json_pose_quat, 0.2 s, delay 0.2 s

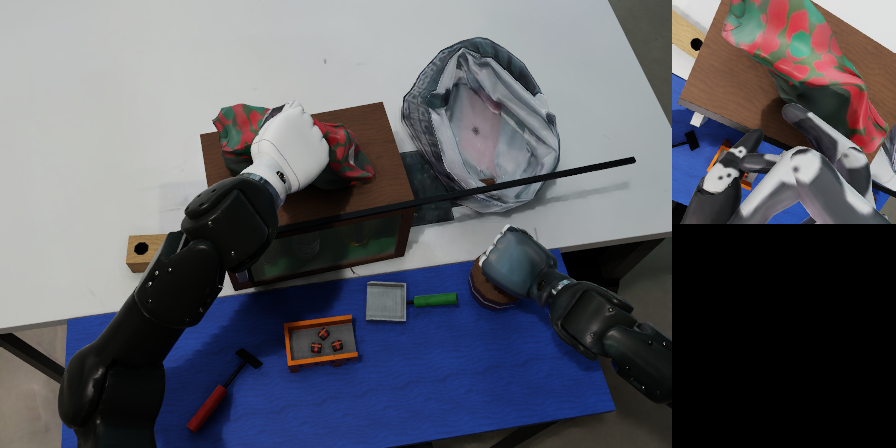R 488 -261 85, 5 5 -100, 65 75 7, 18, tips -74 90 151, -80 132 160, -83 101 130, -110 121 131, -97 103 84. L 589 52 292, 25 1 -97, 54 -83 13, 32, tips 65 94 155, 69 148 160, 74 111 130, 101 133 132, 88 112 84. Camera 140 38 957, 46 -5 -89, -11 -99 0
{"right": {"position": [0.488, -0.261, 0.085], "rotation": [0.017, 0.350, 0.936, 0.033], "gripper": 0.018, "thumb": [-0.074, 0.090, 0.151], "index": [-0.080, 0.132, 0.160], "middle": [-0.083, 0.101, 0.130], "ring": [-0.110, 0.121, 0.131], "little": [-0.097, 0.103, 0.084]}, "left": {"position": [0.589, 0.052, 0.292], "rotation": [0.032, 0.949, 0.288, 0.122], "gripper": 0.032, "thumb": [0.065, 0.094, 0.155], "index": [0.069, 0.148, 0.160], "middle": [0.074, 0.111, 0.130], "ring": [0.101, 0.133, 0.132], "little": [0.088, 0.112, 0.084]}}

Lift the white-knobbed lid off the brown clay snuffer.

{"right": {"position": [0.488, -0.261, 0.104], "rotation": [0.012, 0.350, 0.936, 0.036], "gripper": 0.001}, "left": {"position": [0.551, 0.084, 0.257], "rotation": [-0.001, 0.982, 0.148, 0.119], "gripper": 0.031}}
